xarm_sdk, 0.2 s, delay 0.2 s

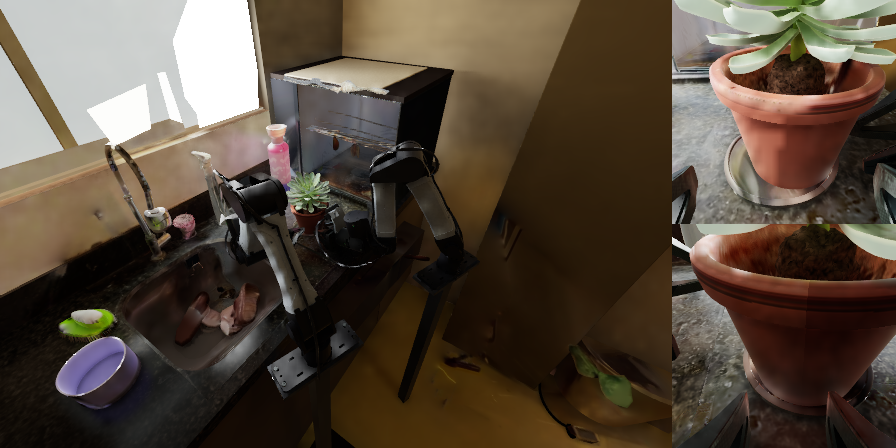R 343 -7 38, 94 23 -24, 24 -97 1, 44. L 400 79 65, 25 -96 -10, -97 -25 2, 98. Camera -302 393 661, 64 -45 -62, -58 -82 0
right.set_servo_cartesian([342.7, -6.7, 38.2, 177.6, -76.0, 16.1])
right.set_gripper_position(382)
left.set_servo_cartesian([399.9, 78.6, 65.3, 170.6, -84.0, -66.0])
left.set_gripper_position(849)

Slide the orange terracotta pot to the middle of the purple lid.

right.set_servo_cartesian([358.9, -11.4, 36.5, 178.0, -76.4, 7.8])
right.set_gripper_position(374)
left.set_servo_cartesian([400.0, 78.7, 65.2, 170.8, -84.0, -66.3])
left.set_gripper_position(850)
